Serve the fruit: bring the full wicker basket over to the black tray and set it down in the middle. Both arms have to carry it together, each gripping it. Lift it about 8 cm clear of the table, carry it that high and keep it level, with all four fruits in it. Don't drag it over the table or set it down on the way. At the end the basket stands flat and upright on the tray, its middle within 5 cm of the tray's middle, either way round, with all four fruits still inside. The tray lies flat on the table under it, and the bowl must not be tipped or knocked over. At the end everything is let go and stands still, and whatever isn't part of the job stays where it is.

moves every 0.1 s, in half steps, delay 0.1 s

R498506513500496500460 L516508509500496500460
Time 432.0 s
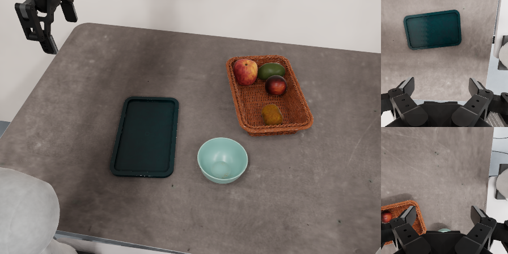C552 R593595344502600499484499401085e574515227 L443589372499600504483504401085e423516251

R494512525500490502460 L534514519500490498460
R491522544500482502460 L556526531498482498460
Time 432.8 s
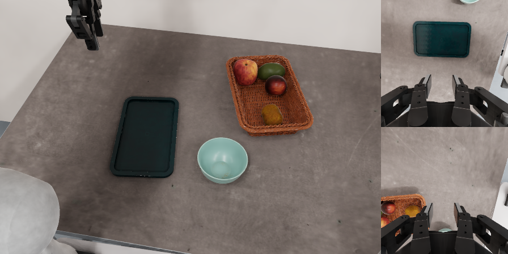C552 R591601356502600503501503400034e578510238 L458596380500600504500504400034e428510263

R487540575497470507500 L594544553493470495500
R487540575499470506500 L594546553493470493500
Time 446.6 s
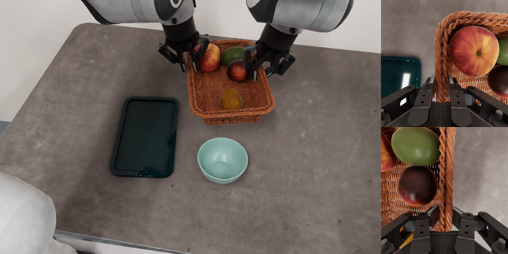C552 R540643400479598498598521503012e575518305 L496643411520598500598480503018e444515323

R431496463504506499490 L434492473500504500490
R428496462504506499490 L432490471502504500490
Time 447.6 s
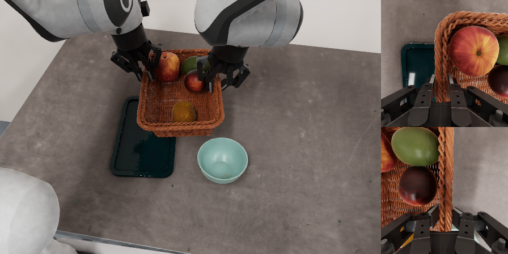C552 R512642390478598498598522498012e568517302 L469643402521598499598479499018e436510313

R423498463504504497490 L428490472
R438500470504502497490 L443490477
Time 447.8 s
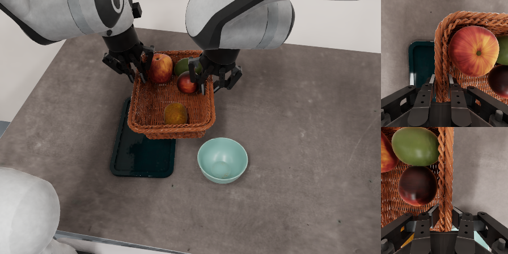C552 R506642388478597499597522497012e567517302 L464643401520598499598480498018e435509311

R438518470504502497490 L441506478500504498490
R438534472 L443520477
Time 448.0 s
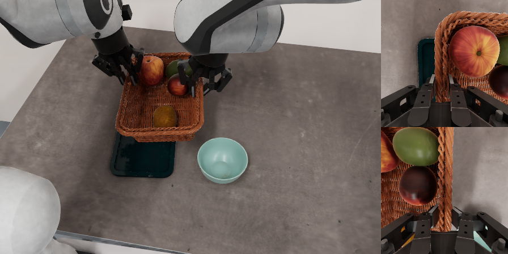C552 R503641386478597499597522497012e566517301 L460644399520598499598480497018e434509310

R436548472504502497490 L440530480
R448566479 L451544484
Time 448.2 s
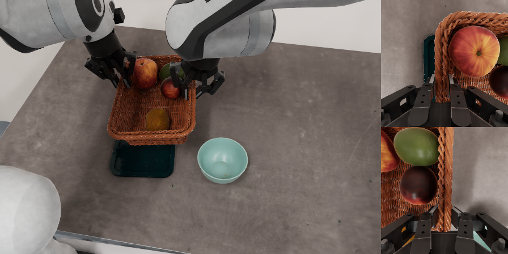C552 R498643384478598499597522497012e564518302 L455646397521598498598479497018e433509310

R463574486 L466550492
R479576494 L484552499
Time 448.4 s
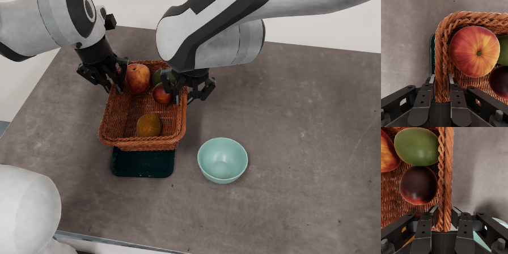C552 R494646382478597500597522497012e562519303 L451649395521598499598479497018e433509310

R490570500 L495550505
R496556503 L502536510
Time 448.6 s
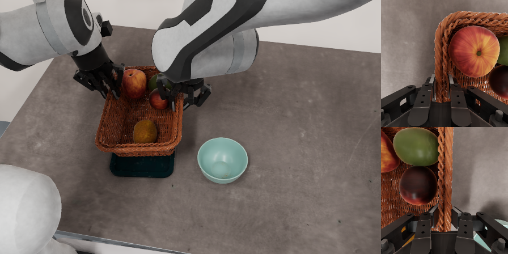C552 R493650381478597500597522497012e561521305 L450652394521598499598479497018e433510312

R499548504 L504530511
R501542506 L506526513
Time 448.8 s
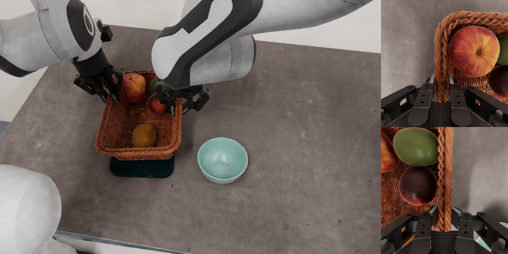C552 R492653381478597500597522497012e560522307 L449655394521598498598479497018e433511315

R501540508 L507522515
R501540508 L507524515502504500490
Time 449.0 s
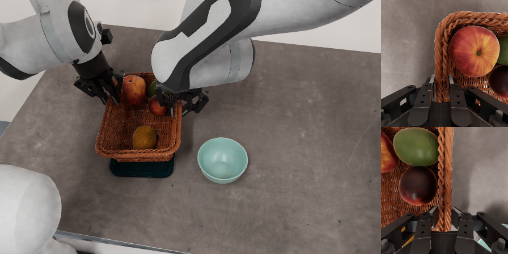C552 R492654381477597500597522497012e560522308 L449656394521598498598479497018e433511316

R501542508 L507524515
R501542508 L509526515
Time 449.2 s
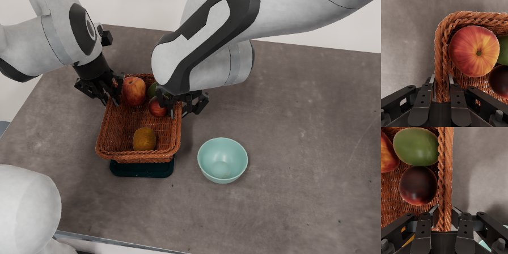C552 R492655381477597500597523497012e560523308 L449657394520598499598480497018e433511317

R503540508 L509524515
R503534508 L509518515
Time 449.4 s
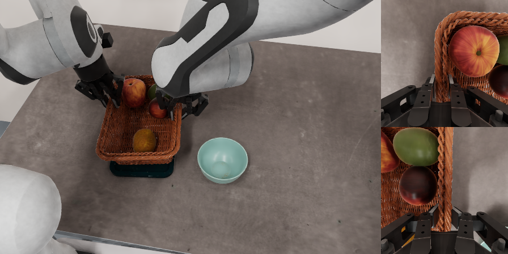C552 R492657381477597500597523497012e560524309 L449659394520598499598480497018e434512318

R503528508 L509512517
R504524510 L509508517
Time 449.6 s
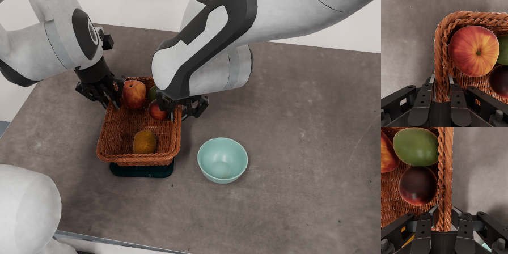C552 R492658381478597500597522497012e559524310 L449660394520598499598480497018e434512319

R504522510 L509506517
R504520510 L509504517
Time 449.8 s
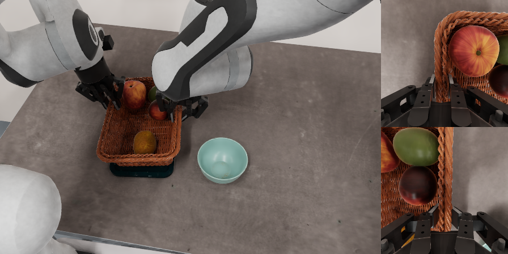C552 R492658381478598500597522497012e559524310 L449660394520598499598480496018e434512319

R503516508 L509504515
R501512504 L506502511
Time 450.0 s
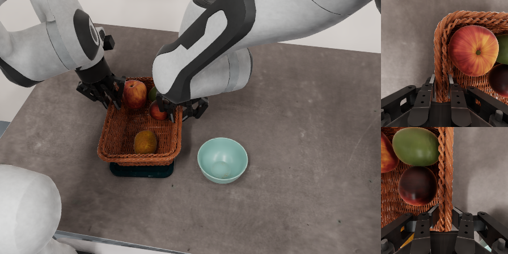C552 R492660382479598501598521497012e559525311 L450661395520598499598480495017e434513320

R500506500 L505500507
L503496504
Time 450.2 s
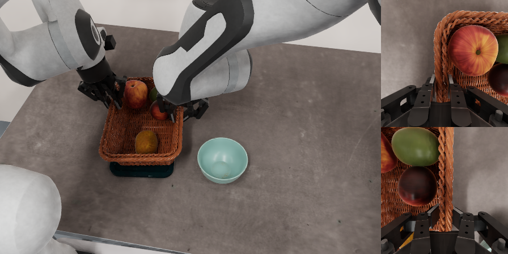C552 R492661383479598501598521496012e558526311 L450661395520598498598480495017e434513321

R497496494 L502494502
R497496494 L500494502
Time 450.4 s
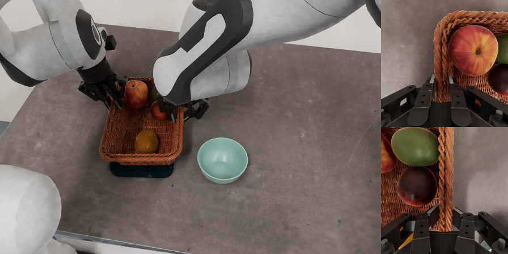C552 R492661383479598501598521496012e558526312 L450661396521598499598479495017e434513321

R497496494 L500494502
R497496494 L500494502
R497496494 L500494502
R497496494 L500494502
R497496494 L500494502
R497496494 L500494502
R497496494 L500494502
R497502494 L500500502
R497506494 L500504500
R499512494 L502510500
R499518494 L502516500
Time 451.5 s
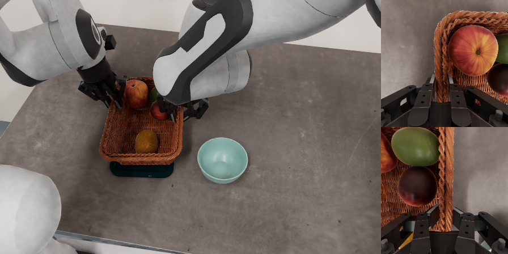C552 R492661383479598501598521496012e558526312 L450661396521598499598479495017e434513321

R499522494 L502520500
R499526494 L502524500
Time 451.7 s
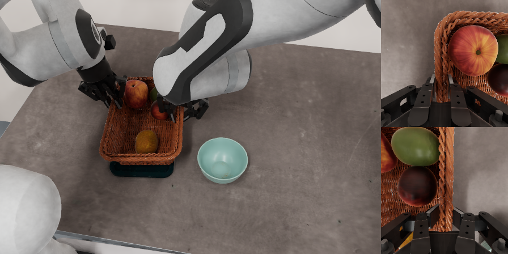C552 R492661383479598501598521496012e558526312 L450661396521598499598479495017e434513321

R499524494500502500531 L500524500500500502520
R497520496500500500531 L500522502500500502520
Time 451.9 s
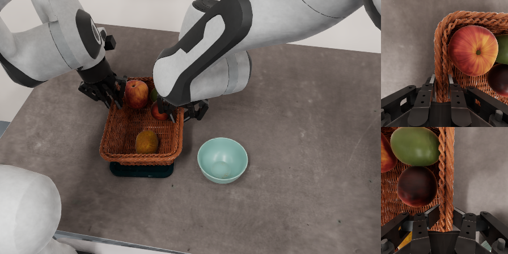C552 R492662382479598501598521496018e558526312 L450661396522598499598478496022e434513322

R499516496500500500531 L498520502500500502520
R500510502502500500519 L500522500498502502511
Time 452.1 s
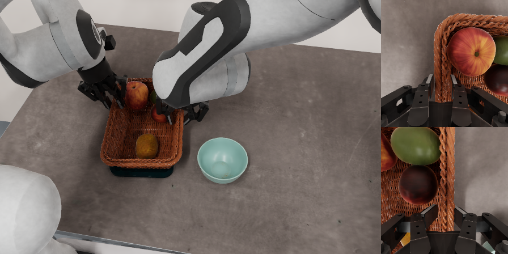C552 R491663381479598500598521496037e558527312 L450661396522598500598478496037e434513322

R505510505502500500506 L499522496
R509510507 L499524494
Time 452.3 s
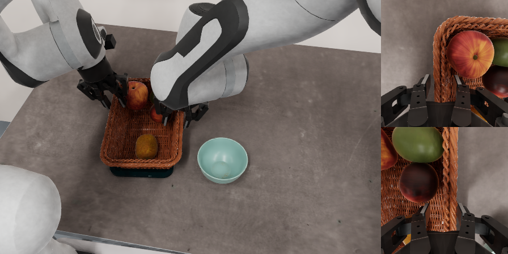C552 R491663381479598500598521496043e557527312 L450661396522598500598478496037e434513322

R511510506 L497522494
R509510507 L497518496
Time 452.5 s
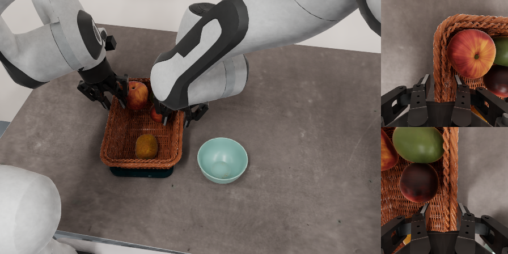C552 R491663382479598501598521496043e557527312 L450663396521598499598479496037e434514323

R507508503 L498510500
R504506501
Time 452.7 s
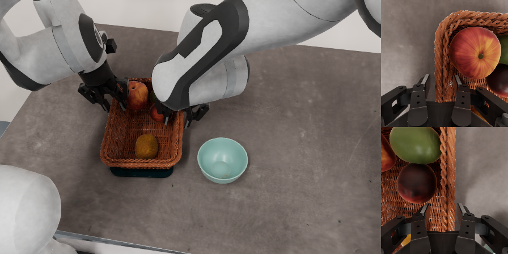C552 R492664382479598501598521495043e557527313 L450664396521598498598479496037e435514324

hold
L498494500
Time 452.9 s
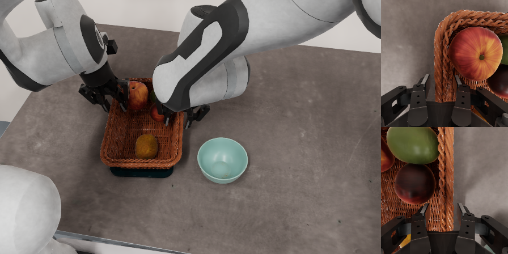C552 R492665382479598501598521495043e557527313 L450665396521598498598479496037e435515325

R503494504 L495492497
R505490505 L495490495
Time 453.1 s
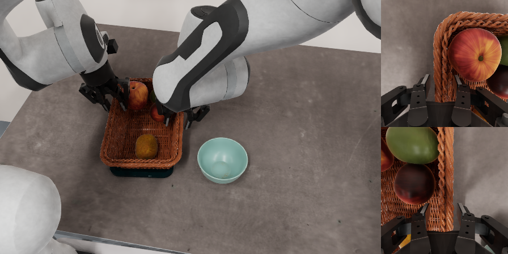C552 R492665382479598501598521495043e557527313 L451664396521598498598479495037e435515325

R505470505 L493472495
R507452505 L491452495
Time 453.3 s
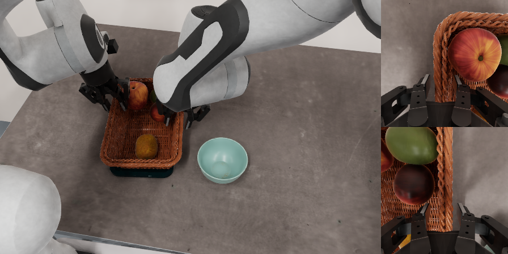C552 R493665382479598501598521495043e557527313 L450664396520598498598480494037e435515325

R505412503 L491412495
R504376499 L490378491
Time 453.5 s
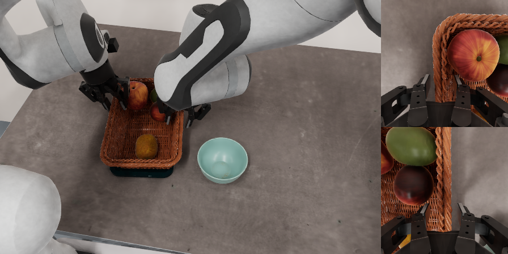C552 R493661384479598502598521495043e558525311 L450660397520598499598480493037e434513321

R503350493 L492352487500494498500
R502338489 L493340483500494498500
